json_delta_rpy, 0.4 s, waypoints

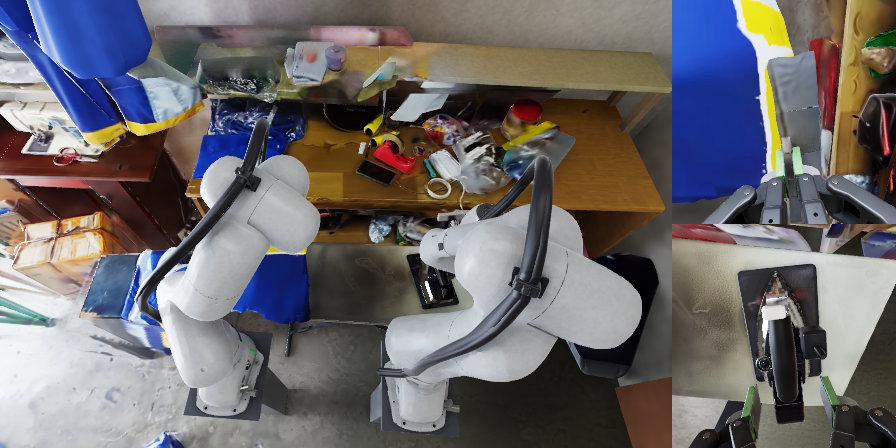R 313 -371 71, 8 2 -100, 25 -97 0, 59. L 430 211 -32, -1 0 -100, 99 12 -1, 9. Camera -190 -46 1113, 52 3 -86, 7 -100 0

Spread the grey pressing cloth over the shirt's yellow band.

{"right": {"position": {"x": 0.0, "y": 0.0, "z": -0.1}, "grip": 0.67}, "left": {"position": {"x": -50.0, "y": -3.6, "z": -29.4}, "rotation": {"roll": -0.2, "pitch": -0.4, "yaw": 0.0}, "grip": 0.00}}
